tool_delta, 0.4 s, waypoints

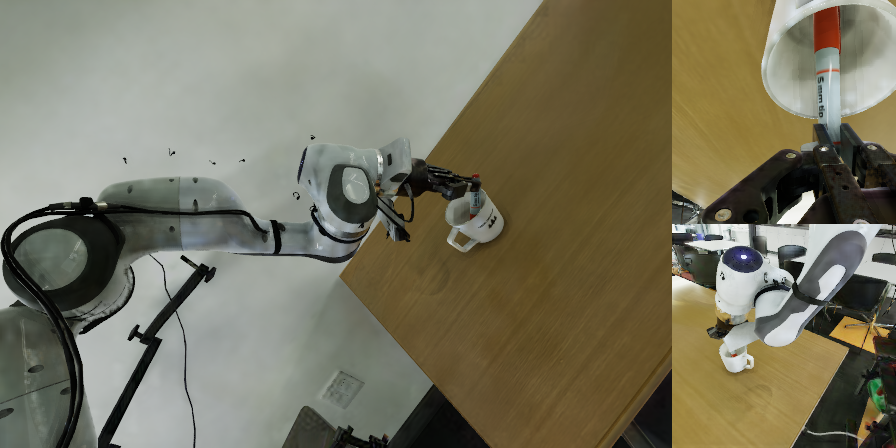R -123 488 631, 50 85 15, -27 -1 96, 14. Camera 605, -47 44 77, 69 73 0

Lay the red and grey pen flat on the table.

R501500501500499500535
